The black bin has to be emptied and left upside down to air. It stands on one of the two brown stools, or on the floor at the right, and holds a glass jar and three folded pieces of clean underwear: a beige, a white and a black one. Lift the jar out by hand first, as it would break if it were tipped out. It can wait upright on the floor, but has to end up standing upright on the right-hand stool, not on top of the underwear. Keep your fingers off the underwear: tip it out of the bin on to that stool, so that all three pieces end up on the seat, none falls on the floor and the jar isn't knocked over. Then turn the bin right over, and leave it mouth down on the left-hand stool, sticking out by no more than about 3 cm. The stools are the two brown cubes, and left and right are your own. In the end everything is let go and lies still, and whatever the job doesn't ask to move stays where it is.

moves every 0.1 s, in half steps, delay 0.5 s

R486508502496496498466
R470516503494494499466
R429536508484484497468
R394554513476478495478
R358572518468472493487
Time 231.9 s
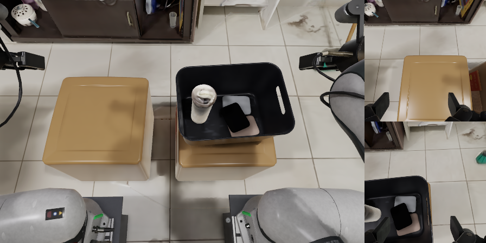C567 R585625338500587549600500499089e573578186 L404626335500588548600500500089e426577186

R338584522462468491500
R328588525460466492500
R324586533458464491500
R323586539458464491500
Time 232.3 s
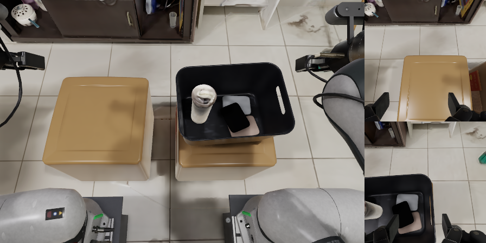C567 R580627338499589546600499504063e575577188 L404626335500588548600500500089e426577186

R323588543458466491500
R334582544461470490500
R348576544464472492500
R381558540471480495500
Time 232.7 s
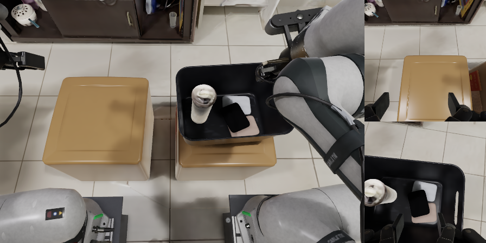C567 R557640338497595531598496522055e579566200 L404626335500588548600500500089e426577186

R409542532478486496500
R447520523486492498500
R471504515491496500500
R486492506
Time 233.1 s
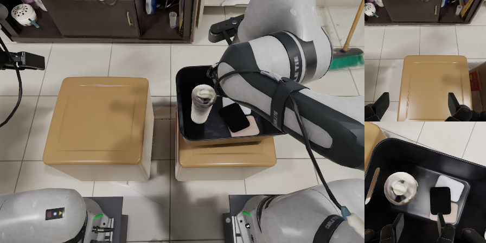C567 R533652341498599512591497541055e577553225 L404626335500588548600500500089e426577186

R493488501
R495486497
R495488496
R496490498
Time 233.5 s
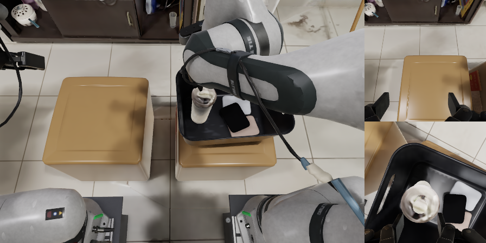C567 R520660345500600502588499548055e570549243 L404626335500588548600500500089e426577186

R498494499
hold
hold
hold
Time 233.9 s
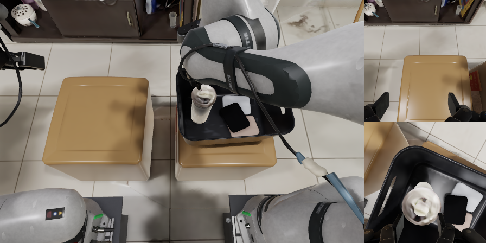C567 R519660345500600501588499548055e570549245 L404626335500588548600500500089e426577186

hold
R503514499
R504528497
R504554495
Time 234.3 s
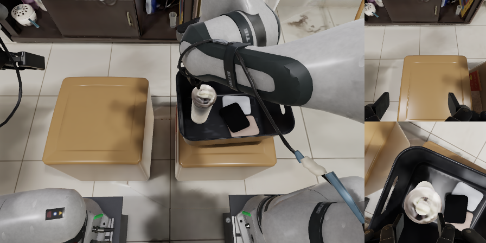C567 R518659345500600500588500548055e570549245 L404626335500588548600500500089e426577186

R507576495
R503582499
R502580501
R500562504
R499544506
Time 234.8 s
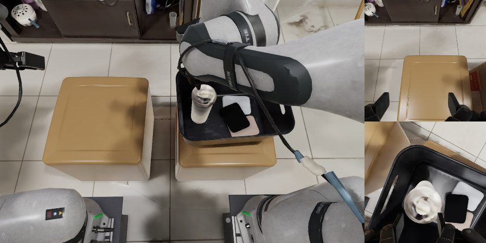C567 R519660345500600499588500548055e569549246 L404626335500588548600500500089e426577186

R497526507
R498516508506500501500
R498510508506500501500
R499508506506500501500
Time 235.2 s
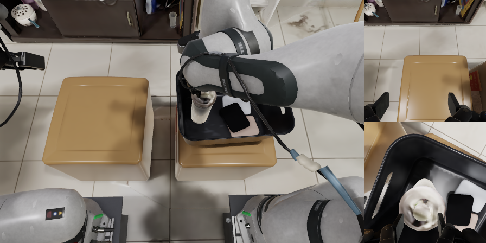C567 R520670343500600498588501548055e568549250 L404626335500588548600500500089e426577186

R499508506506500501500
R499508506506500501500
R500508504
R501506503
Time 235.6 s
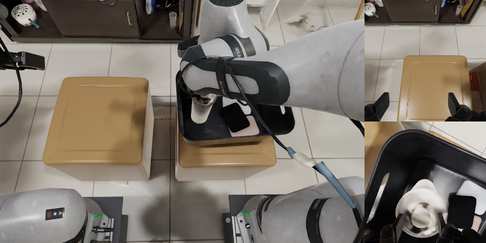C567 R520673343500600497588501548055e567549252 L404626335500588548600500500089e426577186

R504504502
hold
R504500502
R504498502
R504498502
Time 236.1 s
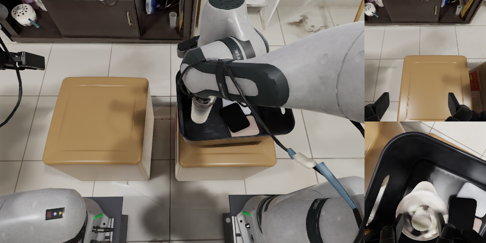C567 R519674344500600499587501548055e567549252 L404626335500588548600500500089e426577186

R504498502
hold
hold
hold
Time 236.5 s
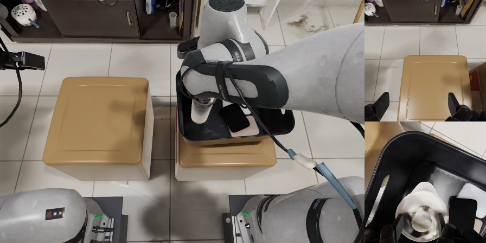C567 R519675344500600500587501549055e567549252 L404626335500588548600500500089e426577186

hold
hold
R500498500500500500460
R500498500500500500460
R500498500500500500460
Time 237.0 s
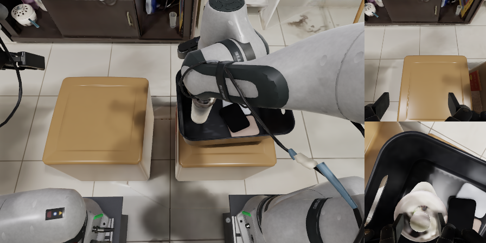C567 R519675344500600500587500548055e567549252 L404626335500588548600500500089e426577186

R500498500500500500460
R498500499500500500466
R499500497500500500471
R499500497500500500471
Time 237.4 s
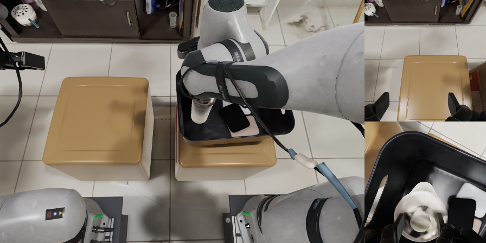C567 R519675344500600500588500548048e567549252 L404626335500588548600500500089e426577186

R499500497500500500471
hold
hold
hold
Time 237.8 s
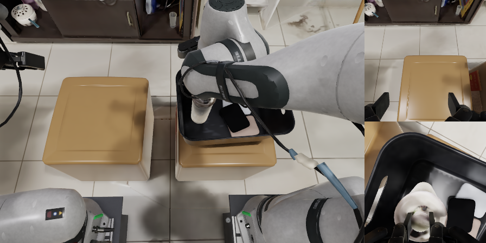C567 R519674344500600500588500548029e567549252 L404626335500588548600500500089e426577186

hold
R500488500
R500474500
R500440500
R501408498
R500358500 L517504497499504502463
R499322502 L535506492498510504463
R499296502 L581516484495522506465
R500284500 L622524472493534510475
R502282501 L664530464490546511484
R502286501 L686534455489552513493
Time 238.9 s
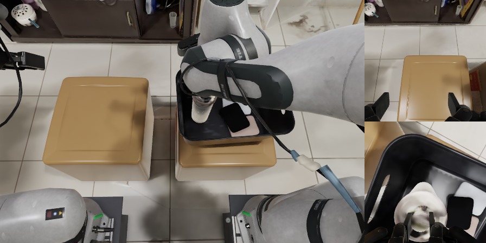C567 R520670344501600500588499548029e568549249 L404626335500588548600500500088e425577185

R540316517 L695536450489554513500
R578346536 L696538448489554514500
R628404557 L695540450487554514500
R660448573495496502490 L694542452486552515500
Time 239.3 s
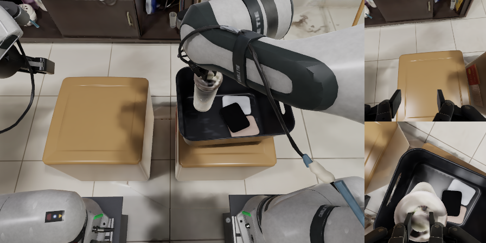C567 R519643344501600501588498548029e572549239 L414628334500589545599505490055e423578185

R677480579495494502490 L696542457484552515500
R680492578493492501490 L700536463484552515500
R676494581495492502490 L708534470482552514500
R673494584496492500490 L712536471482552514500
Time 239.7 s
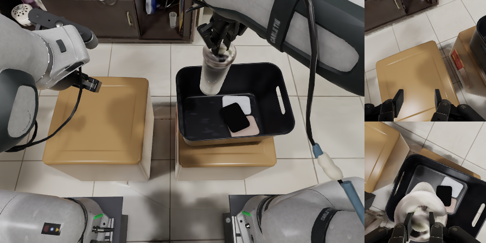C567 R525617345501600503589498546029e574550235 L442633328504591540592512463052e413579184

R672492585497492501490 L716538471482554514500
R672490590497492501490 L719542470480556515500
R673490593500492500490 L719542470480556515500
R676492596500492500490 L719542470480556515500
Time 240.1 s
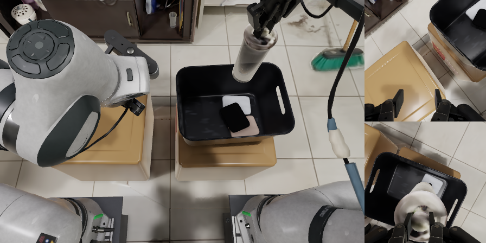C567 R552615355500600502589499545029e575550237 L468639320505594534577518439052e407571192

R664492593500492500490 L714552475481558515500
R650492590500492500490 L712564476481558515500
R614492577500492500490 L689578482482554514500
R579490567502492501490 L668590488481548511500
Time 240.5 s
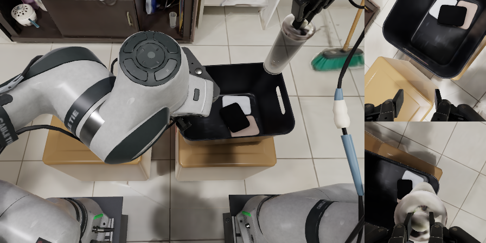C567 R578616365500600500589500545029e576549245 L496644314504596527557520420052e413559209

R538488550501492503490 L631580497483534507500
R514484536503492504490 L599566501485524504500
R501482525502492505490 L568538506491512500500
R498482519502492505490 L544514506496506498500
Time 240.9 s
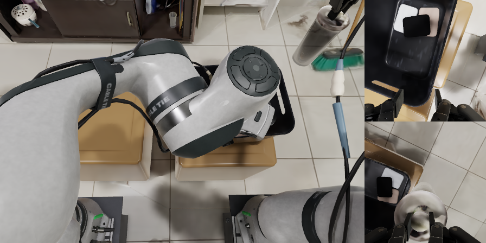C567 R604616374501600500589499545029e577549257 L523652307501598520529519406052e426551232

R498484517502492505490 L529498505
R498486514500492504490 L519490502
R499488511500494504490 L514488502
R501494507 L512490503
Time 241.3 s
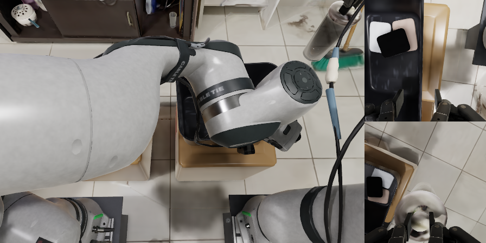C567 R611617379502600499589498545029e577550264 L539664305498599512510512401052e437551255

R501498503 L509492504
L505496503
hold
hold
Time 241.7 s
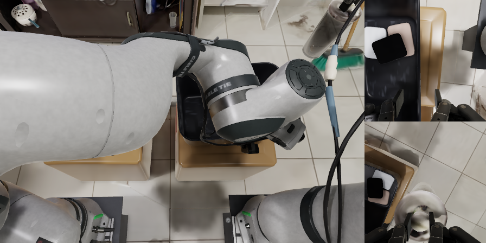C567 R611615380501600501588499547029e577550265 L543666305498599510508510401052e440552260

hold
hold
L499514502
L498524504
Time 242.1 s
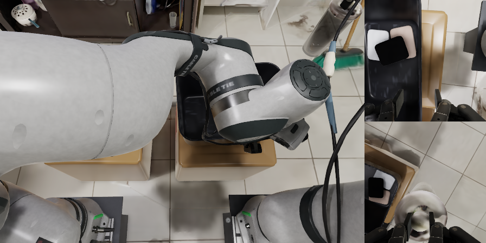C567 R611615381500600500587500548029e577551267 L544664306499599512508512401052e440552260

L499550506
L500574509
L502588510
L498592508
L499576506
L499556502
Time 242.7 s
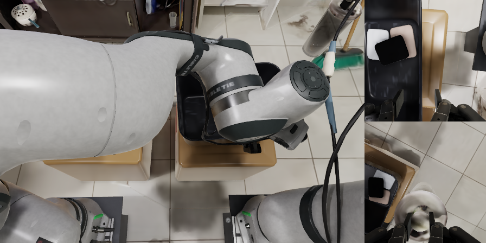C567 R611615381500600500587500548029e577551267 L544666306499599512508512401052e441553262

L501532498
L499514497
L499504497
hold
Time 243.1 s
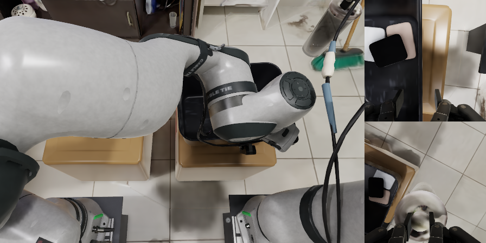C567 R611615381500600500587500548029e577551267 L544676308498599512508512401052e443555268

hold
hold
L496500500
L494500499
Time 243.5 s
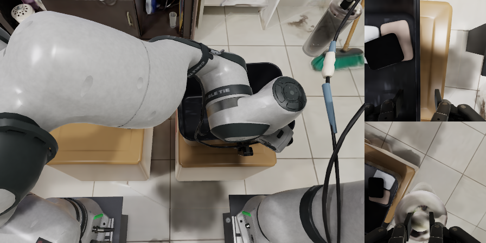C567 R611615381500600500587500548029e577551267 L544682308498599510508510401052e445557273

L491498500
L491496500
L493496501
L496496500
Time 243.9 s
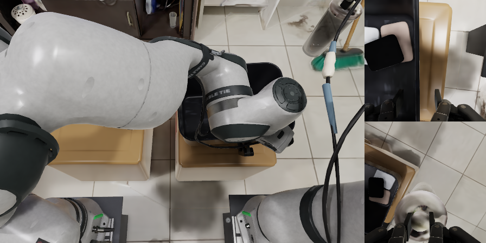C567 R611615381500600500587500548029e577551266 L545682308499599511508511401052e445557272

hold
hold
hold
L503502499
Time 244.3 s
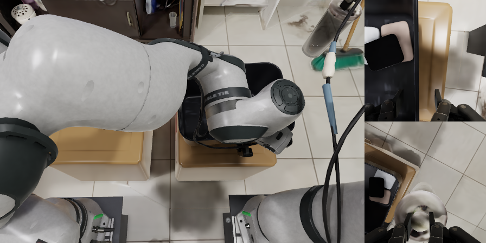C567 R611615381500600500587500549029e577550266 L544682308499599511508512401052e445557272

L503502499
L503502499497500501460
L503502499497500501460
L503502499497500501460
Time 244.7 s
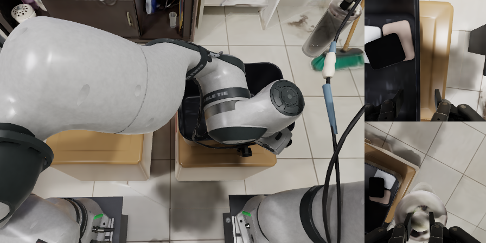C567 R611615381500600500587500549029e577550266 L543682308499599512508513401052e445556270

L503502499497500501460
L503502499497500501469
L503502499497500501479
L504502497497500501488
L503502495497500501495
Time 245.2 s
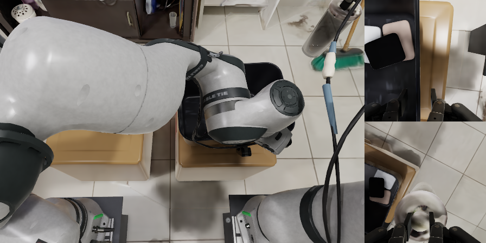C567 R611615381500600500588500548029e577550266 L543682308499599512508513401035e445556270

L503502495497500501495
L503502495497500501495
L503502495
L503502495
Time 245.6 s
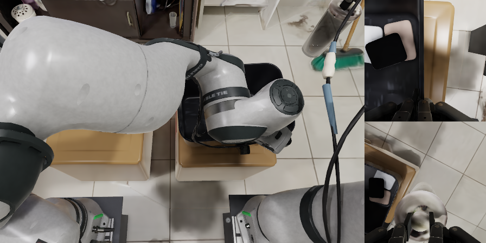C567 R611615381500600500588500548029e577550266 L543682309499599513508513401005e445556271

L503502495
L503502495
L502490496
L500476496498504499495
L483452481500512500495
L465430467500518500495
L441436452504526502495
L418448445509532500495
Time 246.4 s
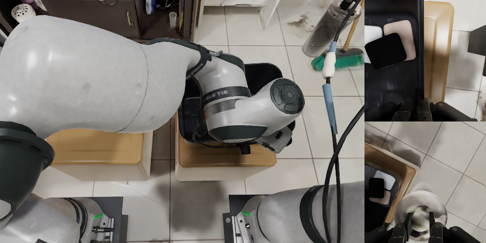C567 R611615381500600500588500548029e577550266 L544682308499599512509512401005e445556271

L404468456515532501495
L400482472518528500495
L418496491519520498495
L435506502520514496495
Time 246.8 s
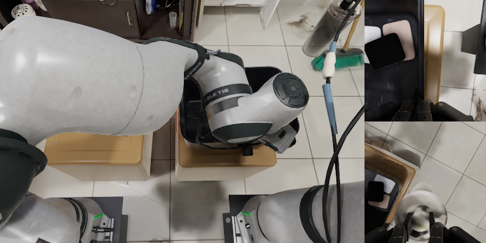C567 R611615381500600500588500548029e577550266 L544678304500600506504506400005e443555268

L455512511518508495495
L466518515516504494495
L475518519513502495495
L479520521512500497495
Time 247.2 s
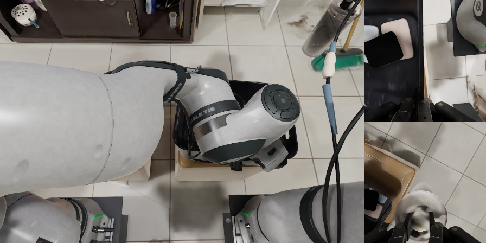C567 R611615381500600500588500548029e577550266 L536675293500600503488503401005e438551255

L481522522511500496495
L482524523511500496495
L482526524511500496495
L482526524510500498495
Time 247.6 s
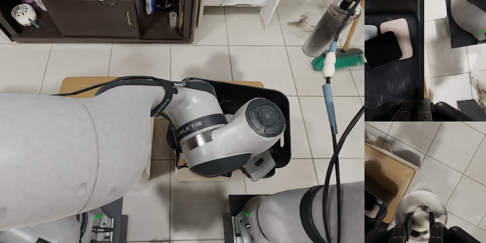C567 R611615381500600500588500548029e577550266 L531678291500600506484506401005e436550249

L482524524508498497495
L484522523507498499495
L482520523507498499495
L482520523507498499495
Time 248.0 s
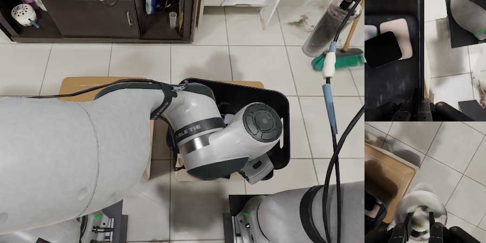C567 R611615381500600500588500548029e577550266 L531679290501600507483507402005e436550249

L482520523505498498495
L482520523505498498495
L483518521
L487512518
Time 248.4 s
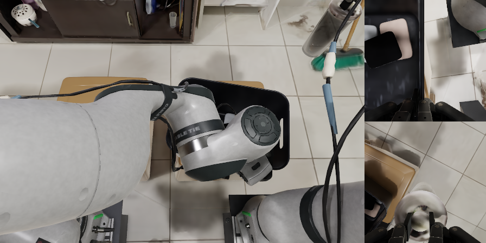C567 R611615381500600500588500548029e577550266 L531680290501600508483508402005e436550249

L488506516
L490504515
L490504515
L491504514
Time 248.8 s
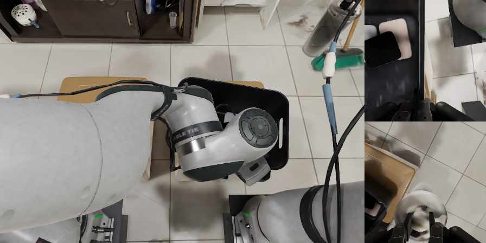C567 R611615381500600500588500548029e577550266 L530681291502600510483510402005e436550249

L490504511
L490504511
L490504511
L490504511
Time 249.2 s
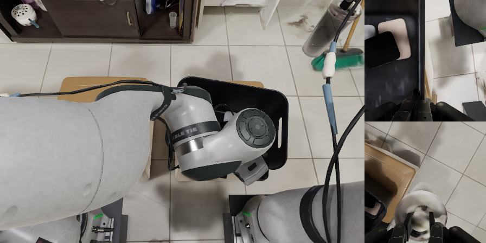C567 R611615381500600500588500548029e577550266 L530682292502599510483510402005e436550250

L490504511
L490504511
L490504511
L490504511
L490504511
L490504511
R487510498 L490504511
R474520499 L490504511
R437546492 L490504511
R408568484 L490504511
R379596475 L490504511
R364614465 L490504511
R376636458 L490504511
R393648455 L490504511
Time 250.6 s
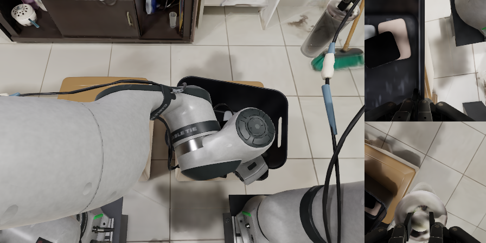C567 R609617381500600500588500548029e577550266 L530682292502599510483510402005e436550250

R429648454 L490504511
R457640457 L490504511
R479618465 L490504511
R490600475 L490504511
